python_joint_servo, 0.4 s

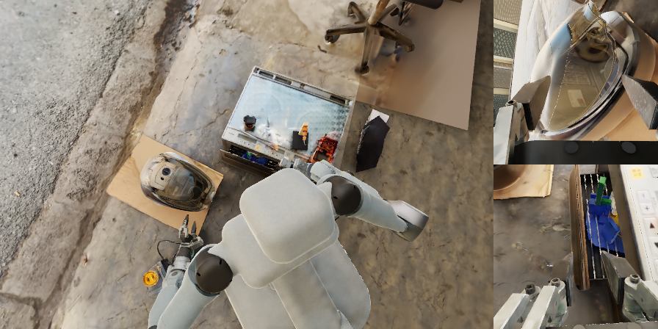R joints -114 51 34 124 12 -26 -20, 250 -202 209, 51 40 -76, 62 -79 0, 31. L joints 124 -29 -21 -101 43 -13 -37, 231 282 220, 78 -50 -38, -48 -9 -87, 71. Camera 23 89 1531, 23 -13 -96, -49 -87 0
right.servo_j([-1.992, 0.893, 0.602, 2.170, 0.204, -0.449, -0.356])
right.gripper.move(0.031)
left.servo_j([2.166, -0.500, -0.364, -1.755, 0.748, -0.224, -0.647])
left.gripper.move(0.071)

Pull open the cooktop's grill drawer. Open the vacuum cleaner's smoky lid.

right.servo_j([-1.993, 0.889, 0.599, 2.169, 0.205, -0.448, -0.354])
right.gripper.move(0.030)
left.servo_j([1.939, -0.628, -0.221, -1.556, 1.041, -0.221, -0.801])
left.gripper.move(0.070)
